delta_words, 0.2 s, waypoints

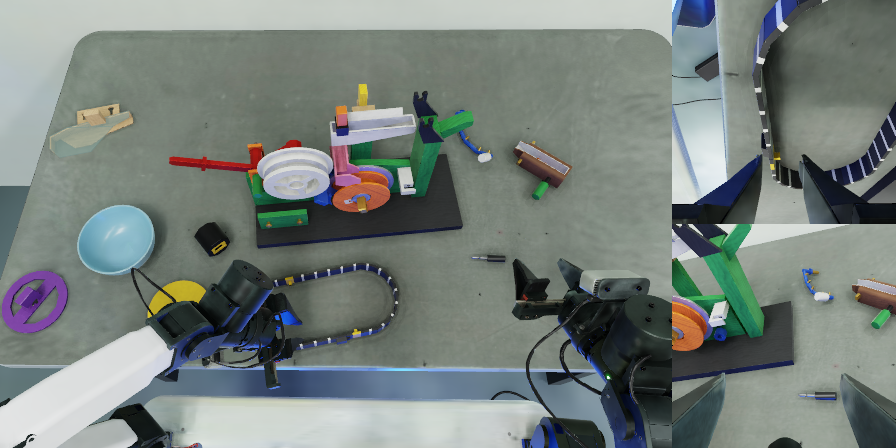R 278 649 239, -23 45 87, 95 28 10, 69. L -70 779 179, 52 84 13, -18 -4 98, 24. Camera 851, -1 90 43, 100 1 0

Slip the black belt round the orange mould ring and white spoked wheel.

R right 0 tipaway 0 open 1 L left 2 down 13 near 9 tipnear 3 tipleft 1 open 1
